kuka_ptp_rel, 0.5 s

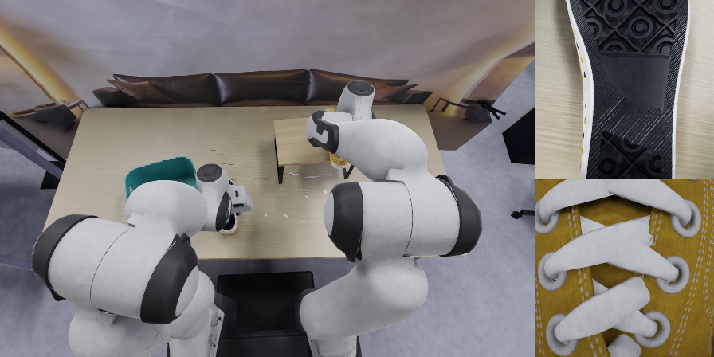R joints 10 6 -17 -132 2 137 33, 518 -289 207, 0 0 -100, 4 -100 0, 70. L joints 35 -4 -55 -165 -14 157 33, 320 120 101, -8 0 -100, 9 -100 0, 78. Camera -14 -26 1065, 44 -1 -90, -4 -100 -1

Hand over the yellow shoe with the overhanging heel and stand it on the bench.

R: PTP_REL {A1 -0.13, A2 -0.10, A3 0.12, A4 -0.14, A5 -0.06, A6 0.02, A7 0.02}
R: GRIP(28.6)
L: PTP_REL {A1 0.09, A2 0.38, A3 0.02, A4 0.15, A5 0.06, A6 0.05, A7 -0.05}
L: GRIP(78.0)
